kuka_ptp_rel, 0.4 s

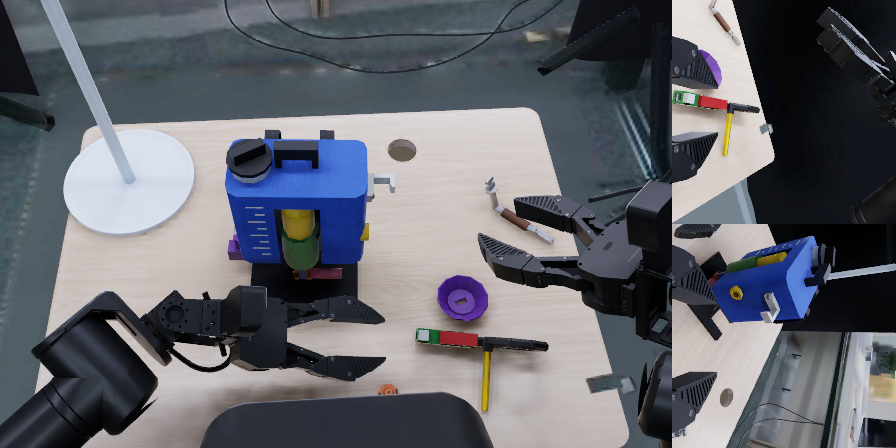R joints 4 -17 -22 -153 8 73 72, 427 -217 241, 66 61 -44, 67 -74 0, 64. L joints -19 42 -41 -115 15 8 -47, 341 -63 126, 5 -94 -35, -96 6 -28, 42. Camera 19 0 906, 54 -3 -84, -5 -100 0

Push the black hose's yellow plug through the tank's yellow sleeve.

R: GRIP(65.7)
L: PTP_REL {A1 -3.46, A2 -7.27, A3 -3.76, A4 15.36, A5 -4.76, A6 -11.75, A7 -2.93}
L: GRIP(42.5)
